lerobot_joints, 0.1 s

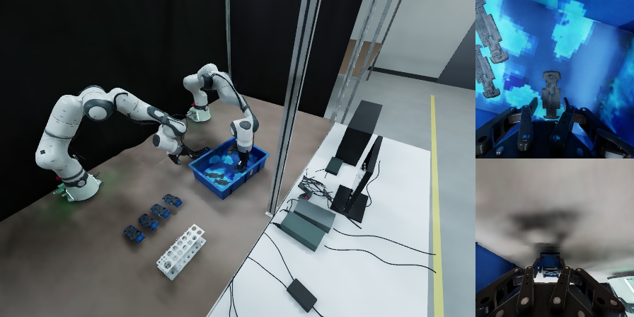R joints 60 40 5 -104 132 170 37, 322 98 35, 15 68 -72, -97 26 4, 49. L joints -20 57 -10 -70 10 126 141, 671 190 24, 0 1 -100, -13 99 1, 62. Camera 1220 -664 1020, -43 61 -67, 82 58 0
{"right_j1.pos": 60.4, "right_j2.pos": 40.5, "right_j3.pos": 4.6, "right_j4.pos": -103.8, "right_j5.pos": 132.2, "right_j6.pos": 170.2, "right_j7.pos": 36.6, "right_grip.pos": 56, "left_j1.pos": -20.4, "left_j2.pos": 57.3, "left_j3.pos": -9.8, "left_j4.pos": -69.9, "left_j5.pos": 10.4, "left_j6.pos": 126.3, "left_j7.pos": 140.9, "left_grip.pos": 70}

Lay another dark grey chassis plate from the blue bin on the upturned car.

{"right_j1.pos": 61.7, "right_j2.pos": 42.2, "right_j3.pos": 3.4, "right_j4.pos": -101.9, "right_j5.pos": 133.3, "right_j6.pos": 170.3, "right_j7.pos": 33.7, "right_grip.pos": 10, "left_j1.pos": -20.4, "left_j2.pos": 57.3, "left_j3.pos": -9.8, "left_j4.pos": -69.9, "left_j5.pos": 10.4, "left_j6.pos": 126.3, "left_j7.pos": 140.9, "left_grip.pos": 70}
